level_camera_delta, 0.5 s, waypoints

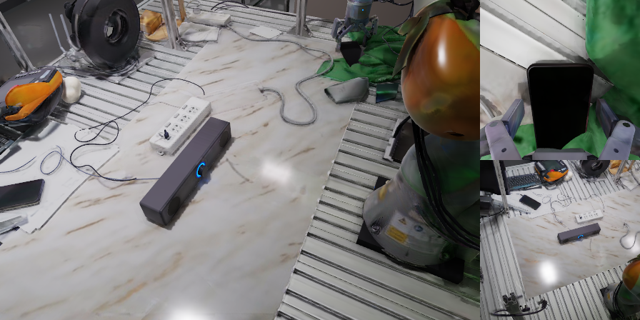R 361 641 1090, 0 100 -3, 100 0 6, 87. Camera 654, -4 74 67, 100 5 0

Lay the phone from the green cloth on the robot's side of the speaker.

R500506500500500500501
